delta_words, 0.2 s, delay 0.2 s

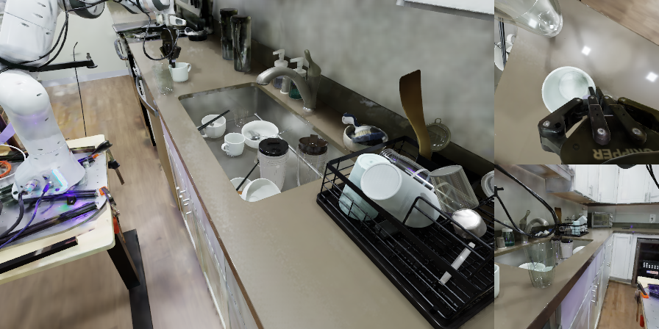R -366 434 1323, 2 97 -22, -82 15 56, 7. Camera 499, 0 62 78, 100 0 0

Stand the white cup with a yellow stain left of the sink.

R right 2 away 1 tipaway 0 close 7
